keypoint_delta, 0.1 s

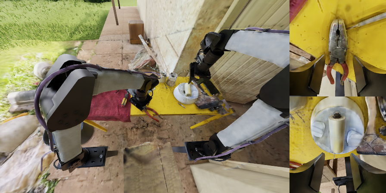R 323 378 360, 4 98 18, 98 -1 -20, 53. L 8 498 240, -8 99 8, 61 -1 79, 56. Camera 515, 2 84 55, 100 -2 0

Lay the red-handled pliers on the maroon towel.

R499502501504501495496500498 L500500500497500496503500503
